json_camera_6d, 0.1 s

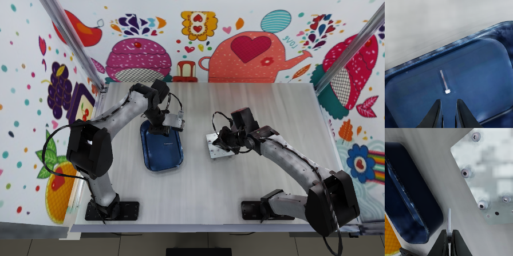R 94 60 846, -58 17 80, 72 57 40, 6. L -104 20 873, 28 55 78, -15 83 -53, 13. Camera 901, 1 -46 -89
{"right": {"position": [0.094, 0.060, 0.846], "rotation": [0.386, -0.803, 0.454, 0.719, 0.571, 0.398], "gripper": 0.006}, "left": {"position": [-0.104, 0.020, 0.873], "rotation": [0.948, -0.037, -0.317, -0.146, 0.832, -0.535], "gripper": 0.013}}

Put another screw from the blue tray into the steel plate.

{"right": {"position": [0.124, 0.062, 0.841], "rotation": [0.362, -0.824, 0.435, 0.742, 0.538, 0.401], "gripper": 0.000}, "left": {"position": [-0.104, 0.025, 0.884], "rotation": [0.977, -0.046, -0.207, -0.072, 0.845, -0.529], "gripper": 0.014}}
